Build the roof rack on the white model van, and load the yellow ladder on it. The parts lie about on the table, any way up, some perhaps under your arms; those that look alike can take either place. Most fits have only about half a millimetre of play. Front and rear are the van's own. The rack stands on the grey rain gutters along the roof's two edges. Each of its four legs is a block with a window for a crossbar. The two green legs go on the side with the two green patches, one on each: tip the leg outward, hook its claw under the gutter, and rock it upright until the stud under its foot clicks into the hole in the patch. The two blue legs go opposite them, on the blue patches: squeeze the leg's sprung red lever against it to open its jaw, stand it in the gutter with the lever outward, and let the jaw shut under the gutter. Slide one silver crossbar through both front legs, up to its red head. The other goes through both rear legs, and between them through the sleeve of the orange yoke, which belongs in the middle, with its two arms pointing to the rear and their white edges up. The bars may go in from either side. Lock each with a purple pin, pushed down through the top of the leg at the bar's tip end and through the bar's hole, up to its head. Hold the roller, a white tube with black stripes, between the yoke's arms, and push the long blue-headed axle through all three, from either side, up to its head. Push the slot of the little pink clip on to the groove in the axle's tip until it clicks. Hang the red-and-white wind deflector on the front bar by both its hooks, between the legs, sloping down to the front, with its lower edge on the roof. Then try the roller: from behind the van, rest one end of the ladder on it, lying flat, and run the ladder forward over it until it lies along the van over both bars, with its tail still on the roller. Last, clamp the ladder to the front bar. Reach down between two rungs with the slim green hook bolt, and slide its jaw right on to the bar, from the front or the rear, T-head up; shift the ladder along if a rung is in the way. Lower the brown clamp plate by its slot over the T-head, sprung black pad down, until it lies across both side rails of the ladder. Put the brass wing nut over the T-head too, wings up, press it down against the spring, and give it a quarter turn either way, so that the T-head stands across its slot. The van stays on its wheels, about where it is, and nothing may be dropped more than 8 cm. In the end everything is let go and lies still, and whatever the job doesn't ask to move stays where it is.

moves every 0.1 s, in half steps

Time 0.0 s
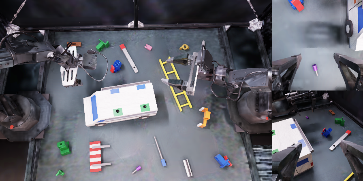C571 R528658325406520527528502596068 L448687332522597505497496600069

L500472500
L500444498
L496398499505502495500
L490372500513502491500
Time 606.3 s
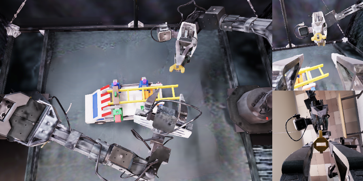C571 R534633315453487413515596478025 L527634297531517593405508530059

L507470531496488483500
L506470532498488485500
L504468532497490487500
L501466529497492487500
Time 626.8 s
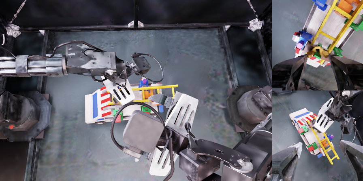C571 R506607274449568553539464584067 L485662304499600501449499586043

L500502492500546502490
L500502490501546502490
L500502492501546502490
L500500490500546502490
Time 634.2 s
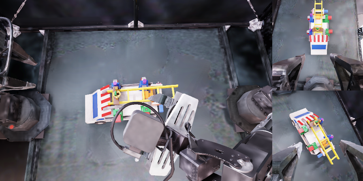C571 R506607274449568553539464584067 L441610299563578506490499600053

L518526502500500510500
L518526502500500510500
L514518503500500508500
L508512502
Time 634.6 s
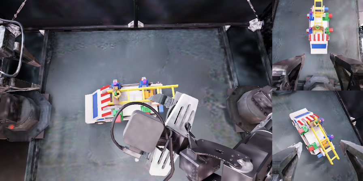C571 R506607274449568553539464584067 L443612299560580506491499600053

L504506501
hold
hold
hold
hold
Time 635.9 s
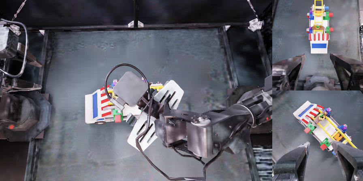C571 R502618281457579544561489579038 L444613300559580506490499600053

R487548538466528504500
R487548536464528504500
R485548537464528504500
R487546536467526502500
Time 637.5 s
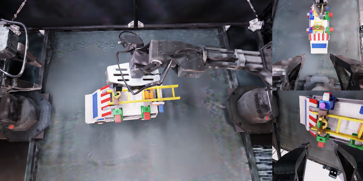C571 R491647302462592500591537517038 L444613300559580506490499600053

R493536511492508498500
R493536511493506496500
R494534509493504496500
R496534509493506496500
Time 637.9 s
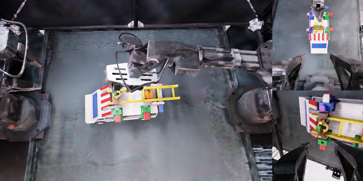C571 R490650303461592498591539513038 L443613300559580506490499600053

R496532507493506496500
R496532509495504497500
R499524506
R501520504
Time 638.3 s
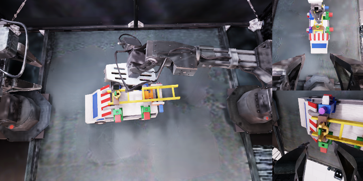C571 R489652303461592497591539510038 L443613300559580506490499600053

R501518504
R501518504
R501518504
R501512504
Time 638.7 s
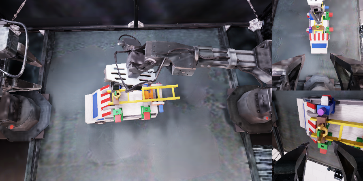C571 R489654304462592497592538510038 L443613300559580506490499600053

R501508502
R500504500
hold
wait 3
R498510501
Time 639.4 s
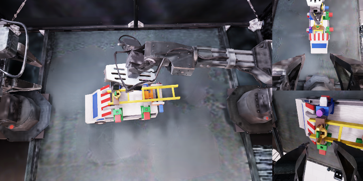C571 R489654304463593497592538509038 L443613300559580506490499600053

R493520502
R493522504
R493520504
R497514503
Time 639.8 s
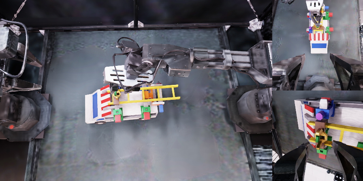C571 R488658304463593497592538510038 L443613300559580506490499600053

R498512501
R496512501
R494516501
R494516499
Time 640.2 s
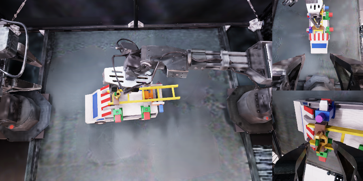C571 R487660304463593497592538510038 L443613300559580506490499600053

R496510499
R499504498
hold
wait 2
R500498498500498500490
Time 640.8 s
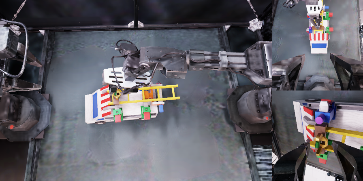C571 R487661304463593497592538510036 L443613300559580506490499600053

R500498498500498500490
R500500500500500500495
hold
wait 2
R500500500500500500494
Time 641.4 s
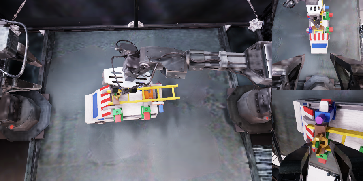C571 R487661304463593496592537510028 L443613300559580506490499600053

R500498500500500500494
hold
hold
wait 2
R500498502500500500495
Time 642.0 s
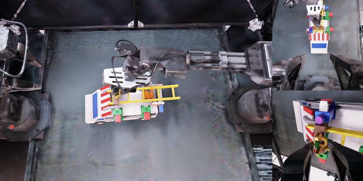C571 R487661304463593496592537510024 L443613300559580506490499600053

R500498500500500500495
hold
hold
hold
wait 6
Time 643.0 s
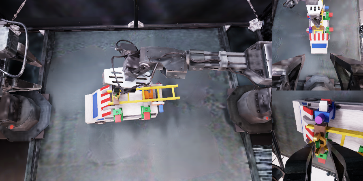C571 R487661304463593496592537510020 L444613300559580506490499600053

R498498500500500500516
R498498500500500500516
R498498500500500500509
hold
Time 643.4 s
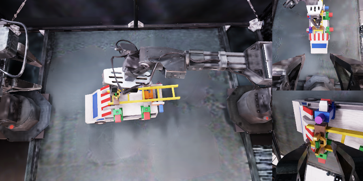C571 R487661304463593496592537510035 L444613300559580506490499600053

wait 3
R502492500
R506484501
R512470503500500500515
R518454502501500502515
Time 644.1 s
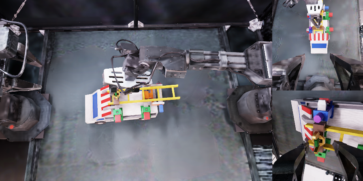C571 R488660304465594496593535510045 L444613300559580506490499600053

R520440503501500504508
R521434505
R513450505
R507470506
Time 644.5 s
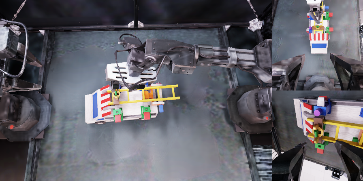C571 R491653304464593496593536510049 L444613300559580506490499600053

R503482503
R503484503
R504484501
R502484500
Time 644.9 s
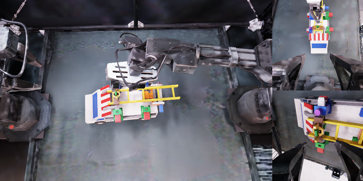C571 R491652304464593496593536510049 L444613300559580506490499600053

R501490502
R501494502
hold
hold
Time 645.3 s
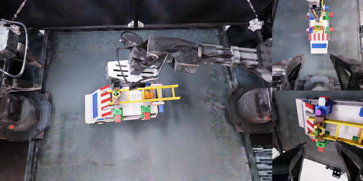C571 R491651305463593497592537510049 L444613300559580506490499600053

hold
hold
L502480500
L502456500500500498500
L512434501501500486500
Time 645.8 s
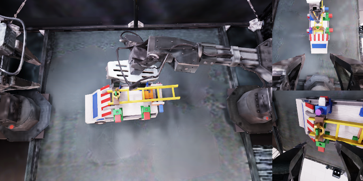C571 R491651305463593497592537510049 L444609300560580506490499600053

L522422503502500474500
L516442502501500480500
L510470502503500488500
L503486503
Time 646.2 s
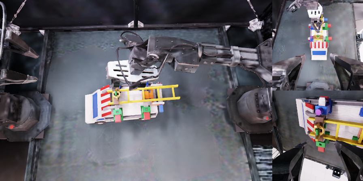C571 R491651305463593497592537510049 L446602300567574507490499599053

L504492501
L502492499
L500492498
L500494498
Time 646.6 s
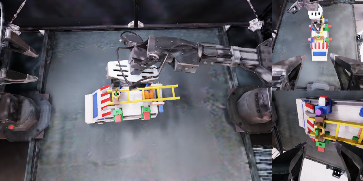C571 R491651305463593497592537510049 L446601300567574508490498600053

hold
hold
hold
R508476500
R516454500500500502500
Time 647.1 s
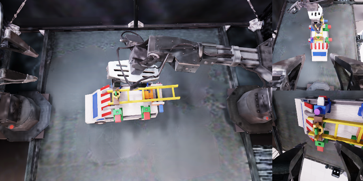C571 R492650305464593496593536510049 L447601300567573508490498600053

R538442497500500508500
R555440495501500513500
R565454495501500513500
R569468494501500511500
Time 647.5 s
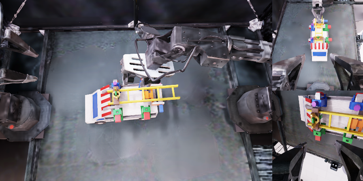C571 R500640304457590497590543510049 L447601300568573508490498600053

R573474495501500511500
R571478495501500511500
R572480493500500508500
R572482493500500508500
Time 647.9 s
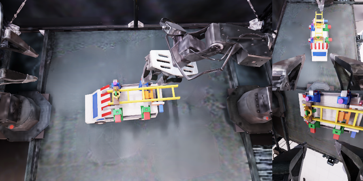C571 R515632303449586498586551510049 L447601300568573508490498600053

R571484495502500509500
R570486492502498509500
R569486494500498508500
R567488494501498506500
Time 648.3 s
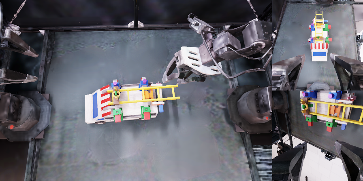C571 R527627301443582498582557510049 L447601300568573508490498600053

R567490494501500506500
R567490494502500507500
R567492494501500504500
R566492492501498504500
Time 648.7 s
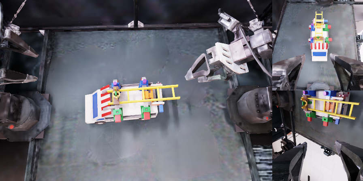C571 R542620300436576499576564511049 L447601300568573508490498600053

R564494491501498504500
R559496494501500504500
R536506495
R526508496499498498500
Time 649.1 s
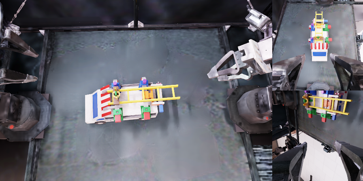C571 R552615300431572500571569511049 L447601300568573508490498600053

R524510496499498496500
R521510497499498496500
R515512498
R511514499501500494500
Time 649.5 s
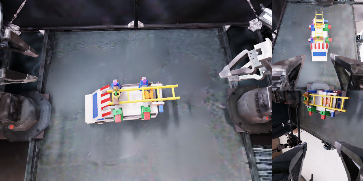C571 R559613299428570500569571511049 L447601300568573508490498600053

R506516499
R502518499499498494500
R501518496499498494500
R501518496499498494500
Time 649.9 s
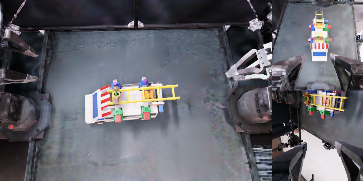C571 R562612299427568500568573511049 L447601300568573508490498600053

R500518498499498494500
R494520499500498492500
R488522499500498490500
R485522501500498492500
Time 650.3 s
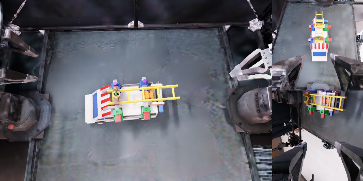C571 R563611299427568500567573512049 L447601300568573508490498600053

R485522501500498492500
R485522501500498492500
R483522502500500490500
R485518501500500492500
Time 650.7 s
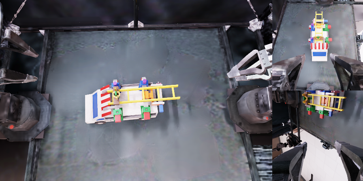C571 R562613299428569500569571512049 L447601300568573508490498600053

R490512498
R497506497
R499504498
hold
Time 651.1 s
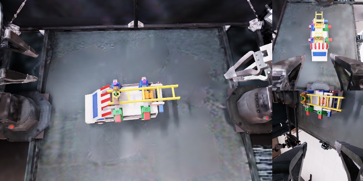C571 R562614299429571500570570512049 L447601300568573508490498600053

hold
hold
hold
hold
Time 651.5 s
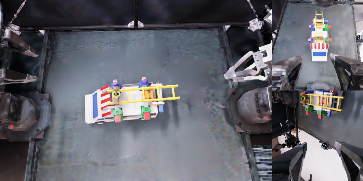C571 R562614299429571500570570512049 L447601300568573508490498600053

hold
hold
hold
hold
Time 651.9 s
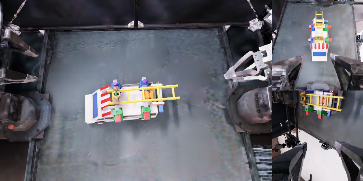C571 R562614299429571500570570512049 L447601300568573508490498600053

hold
hold
hold
hold
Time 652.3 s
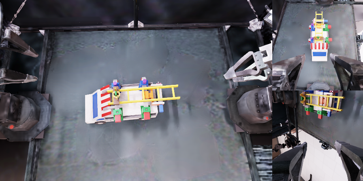C571 R562614299429571500570570512049 L447601300568573508490498600053

done
